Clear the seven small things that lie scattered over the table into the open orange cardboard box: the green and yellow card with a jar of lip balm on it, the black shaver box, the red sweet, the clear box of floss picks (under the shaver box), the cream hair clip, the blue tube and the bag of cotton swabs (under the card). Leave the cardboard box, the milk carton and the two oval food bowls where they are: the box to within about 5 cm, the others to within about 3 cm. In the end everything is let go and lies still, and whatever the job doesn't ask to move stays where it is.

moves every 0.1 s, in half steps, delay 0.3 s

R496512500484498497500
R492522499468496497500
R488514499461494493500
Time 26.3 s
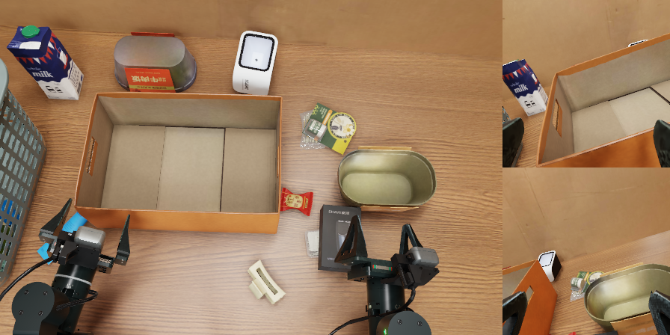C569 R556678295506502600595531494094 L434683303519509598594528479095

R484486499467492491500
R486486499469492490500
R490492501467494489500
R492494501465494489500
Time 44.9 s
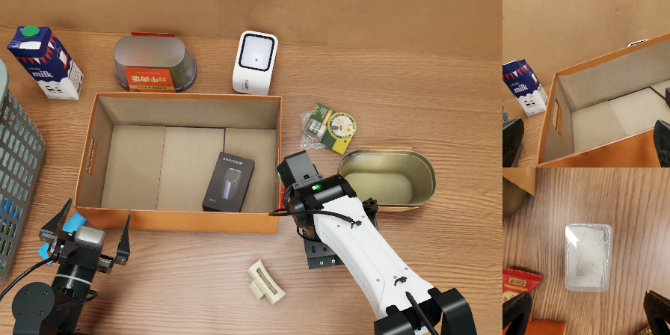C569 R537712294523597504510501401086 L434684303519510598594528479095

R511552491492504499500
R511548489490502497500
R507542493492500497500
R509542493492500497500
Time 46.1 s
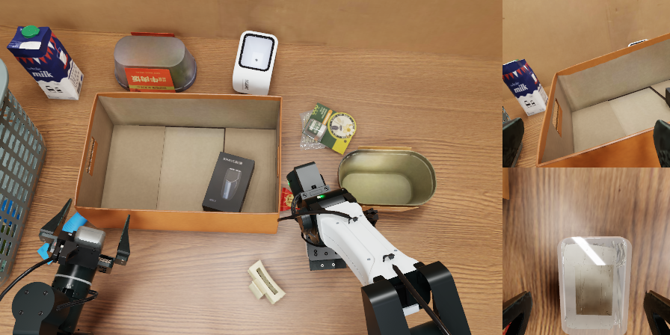C569 R540726295522597505505504400086 L434684303519510598594528479095

R503516492492496497495
R504514494494496498495
R504514494494498498490
R504514494494498498490
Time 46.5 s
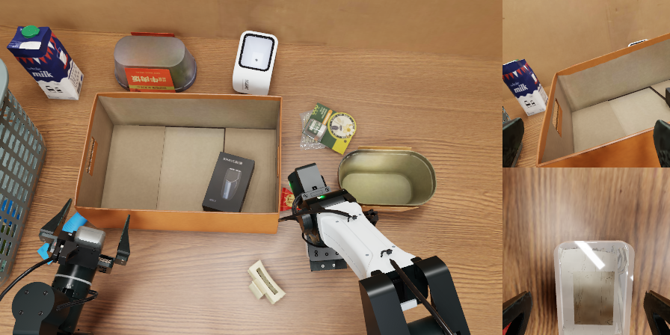C569 R540728295522597504505503400085 L434684303519510598594528479095

R502512494494498498490
R502506496496498498490
R500502498498498500490
R500500500500500500490
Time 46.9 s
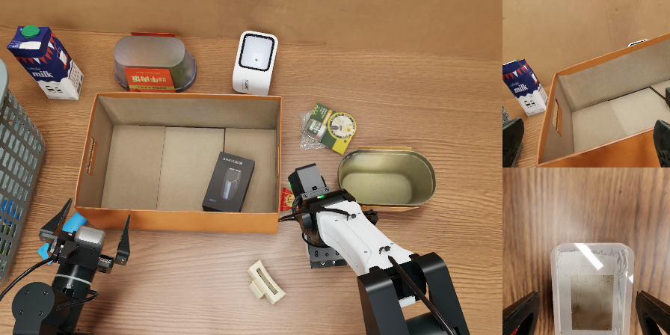C569 R541729294522597503506502400072 L434684303519510598594528479095

R500500500500500500490
R500500500500500500490
R500500500500500500490
R500500500500500500495
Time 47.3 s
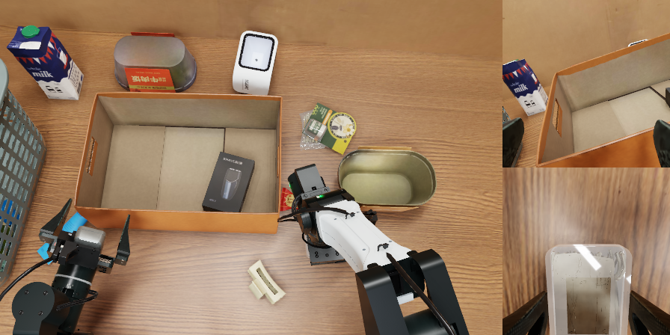C569 R541729294523597502507501400059 L434684303519510598594528479095

R500500500500500500495
R500500500500500500495
R500500500500500500505
hold
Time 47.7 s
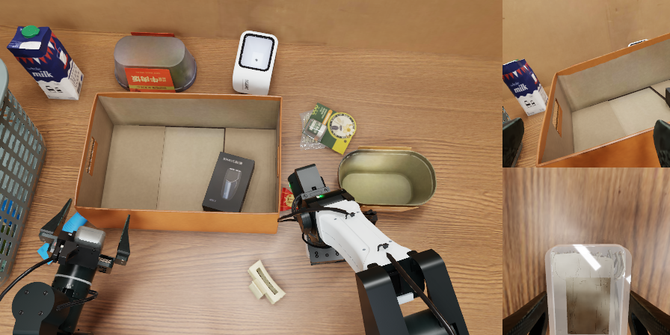C569 R541729294523597502507501400058 L434684303519510598594528479095

hold
R497478510508500503500
R494458521519500507500
R487430517515488509500
R485406507511474507500
R478398506503460508500
R469392518505452508500
R462394525507446509500
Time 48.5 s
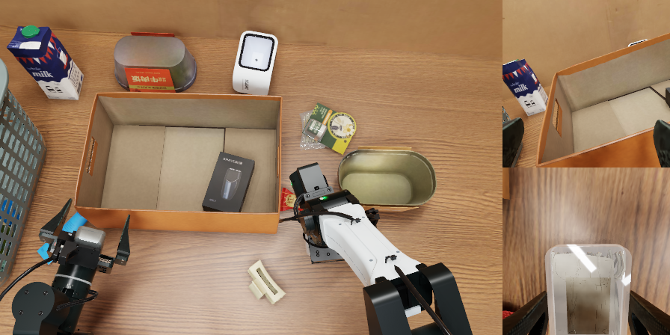C569 R540725294521598505509503400058 L434684303519510598594528479095

R462396523507442507500
R458398523509440507500
R458398523509438507500
R458400525511438507500
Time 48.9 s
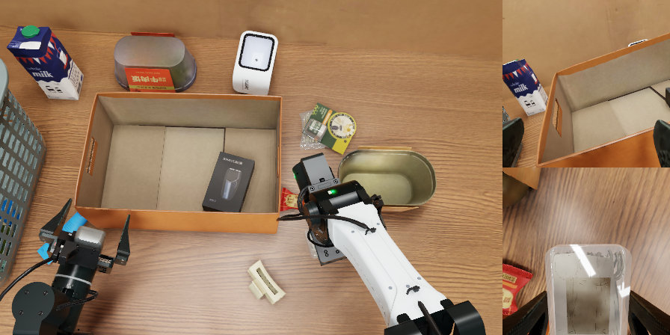C569 R539711293518598504529499404058 L434684303519510598594528479095

R456400526511438507500
R452404528511438507500
R452408530513438507500
R447416534513440507500
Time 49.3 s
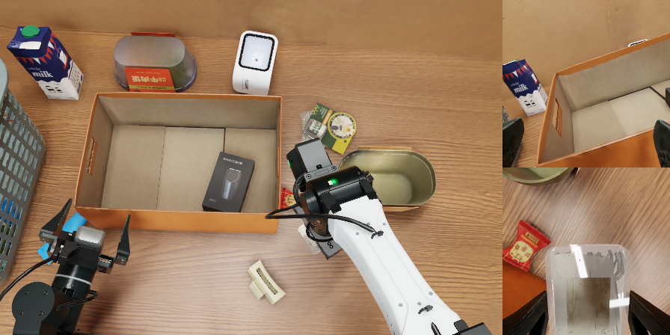C569 R535699295514599507555498416058 L434684303519510598594528479095

R445426535510440505500
R437440539508438503500
R435452539506438502500
R429462542504438500500
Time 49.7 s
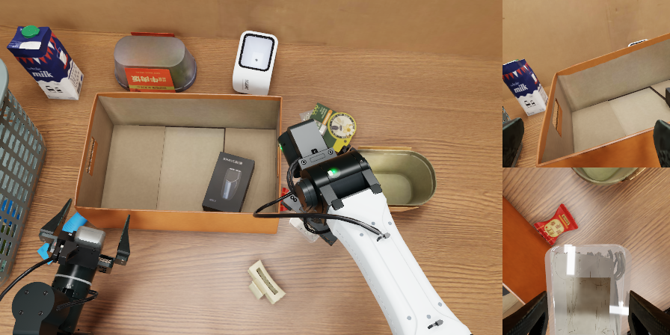C569 R529686299508599514576503435058 L434684303519510598594528479095

R427468542504440500500
R425476542506440500500
R423482542506440502500
R421490542506440502500
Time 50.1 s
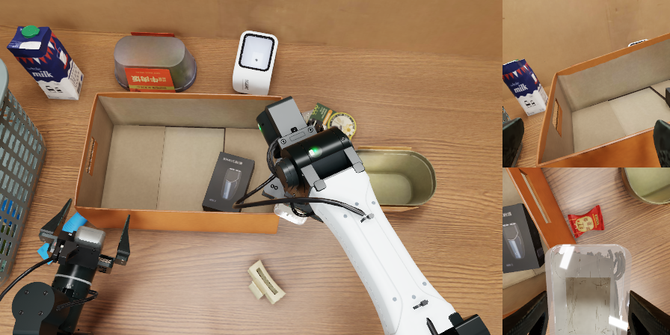C569 R520681306504599516592502460058 L434684303519510598594528479095

R419496545506440502500
R417504545506440502500
R417508547506438504500
R417514545506440504500
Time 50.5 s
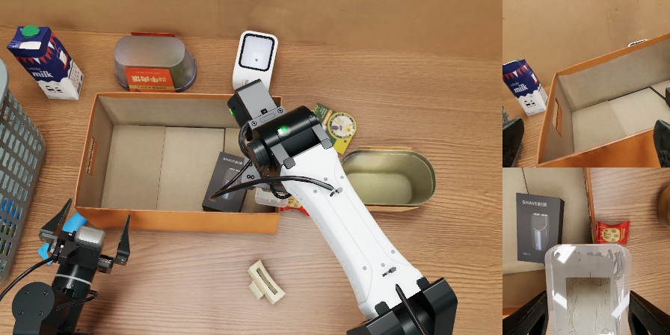C569 R510681313501599516599501487058 L434684303519510598594528479095

R417518543506440504500
R417522539506440506500
R417524539506440506500
R419526537506440506500
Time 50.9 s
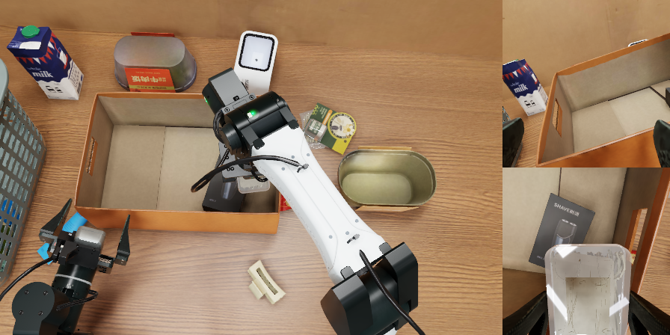C569 R500687321498599516599499515058 L434684303519510598594528479095

R417528537509440507500
R418532535509440507500
R418532533509440507500
R420534530509440507500
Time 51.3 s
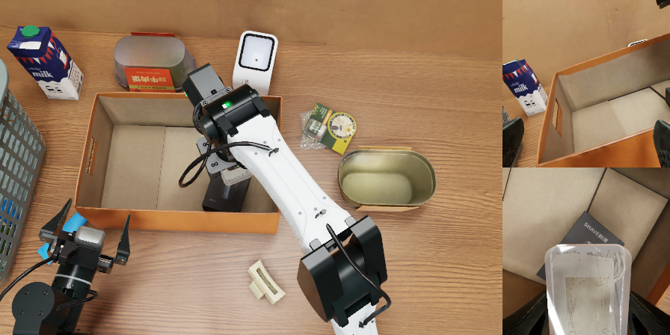C569 R490695328494599515591500542058 L434684303519510598594528479095

R420536530511438509500
R424538526511438509500
R426540524511438509500
R429544520509436509500
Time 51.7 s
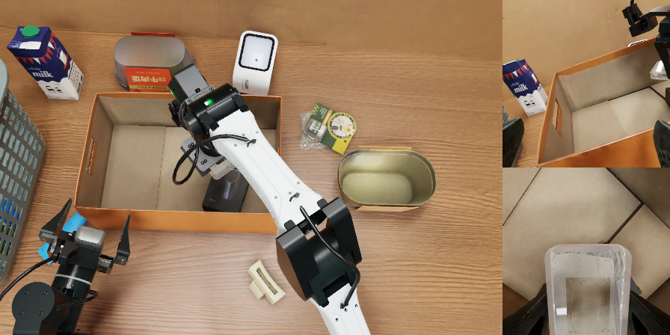C569 R481704335489598514576499565058 L434684303519510598594528479095

R435544515509440509500
R446526508507452507500
R456520503505460508500
R460518503505466508500
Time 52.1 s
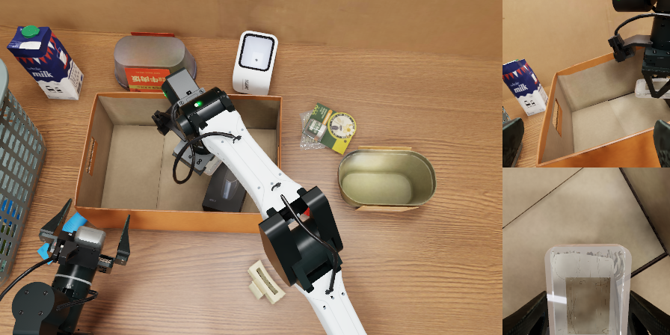C569 R475713339484598513558499581058 L434684303519510598594528479095

R466530499500470506500
R470534496500474504500
R470516498500480506500
R470498500503486508500
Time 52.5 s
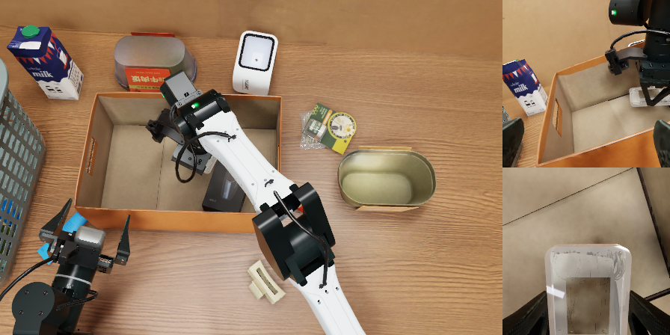C569 R471720341480597511540498592058 L434684303519510598594528479095

R472496500503490508500
R476500498500492506500
R476504496498494506500
R478508496498496506500
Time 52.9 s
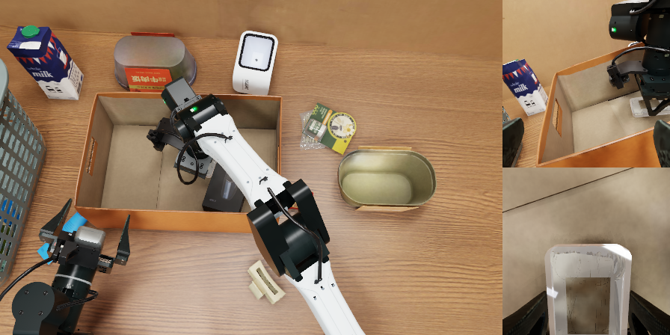C569 R470726341481598508533499595058 L434684303519510598594528479095

R476500498500496506500
R476492498500496506500
R476492498500496506500
R476492498500496506517
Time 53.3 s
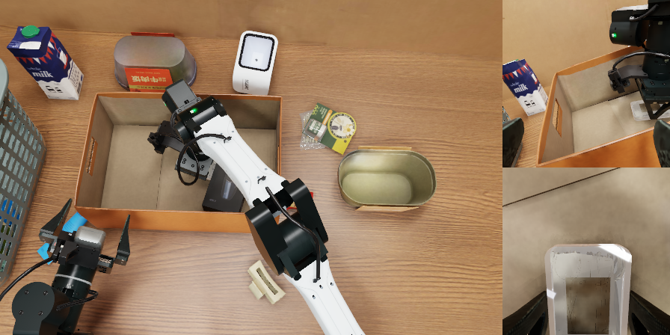C569 R470728340481598506531500595058 L434684303519510598594528479095

R478492498500496506517
R478492498500496506509
R480492496500496506500
R483496493
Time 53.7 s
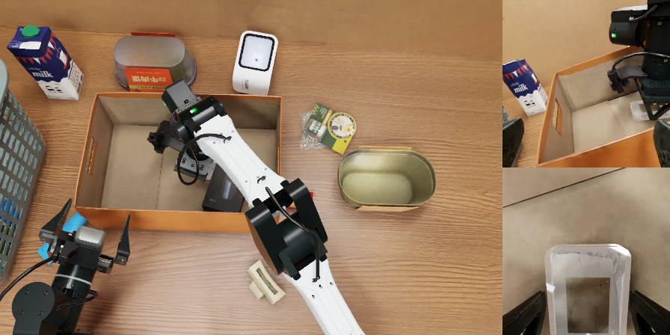C569 R470728340481598506531500595069 L434684303519510598594528479095

R490498495
R496498498
hold
hold
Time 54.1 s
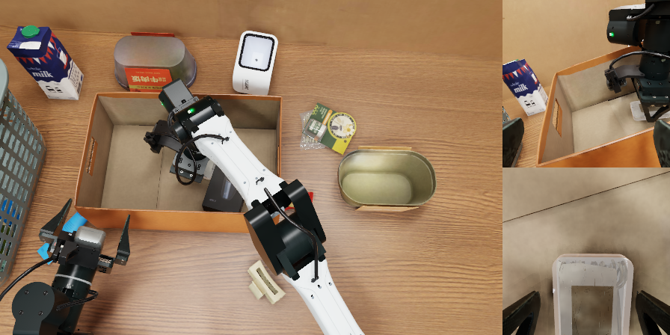C569 R468728340479597506530501595074 L434684303519510598594528479095

hold
R498478506504502502500
R495456508508502505500
R503424512509514507500
R511392511507528511500
R531364516507542511500
R548348518505550512500
R570356523503556512500
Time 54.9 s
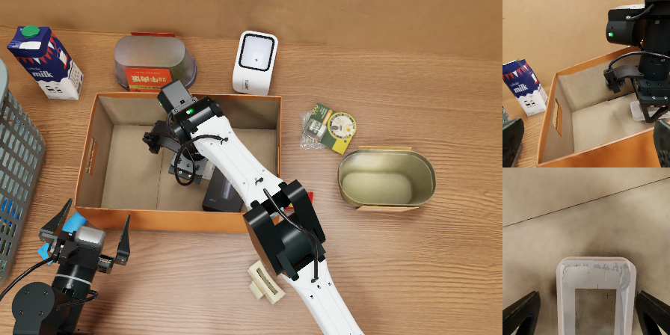C569 R467726340478597506531501595074 L434684303519510598594528479095

R587368529503560510500
R597376528503562510500
R598378524503560510500
R594386521503558510500
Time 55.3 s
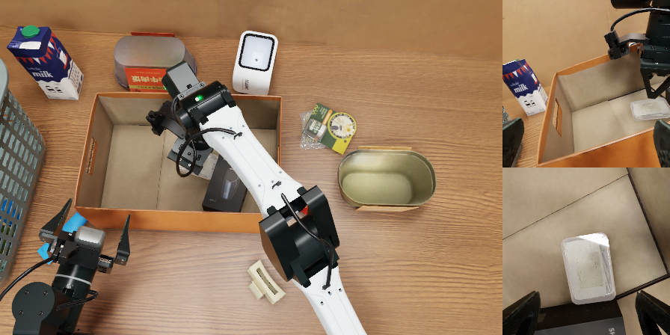C569 R473710340476597510549503587074 L434684303519510598594528479095

R592396517503554510500
R586404519505552510500
R584408517505550510500
R585414515505550510500
